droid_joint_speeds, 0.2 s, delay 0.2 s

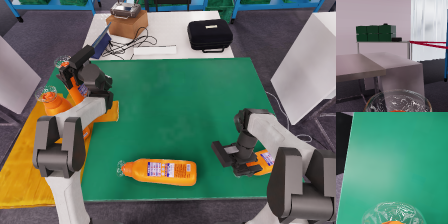R joints -4 103 69 -74 -2 -110, 252 -301 35, -30 5 -95, 92 28 -28, 74. L joints -2 125 90 61 -66 25, 543 391 249, 40 90 18, 91 -40 -1, 74. Camera 11 -16 727, 58 2 -81, 2 -100 -1

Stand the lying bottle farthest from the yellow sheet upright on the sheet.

[-0.02, 0.04, 0.10, -0.05, 0.01, -0.01, 0.00, 0.00, 0.00, 0.00, 0.00, 0.00, 0.00, 0.00]
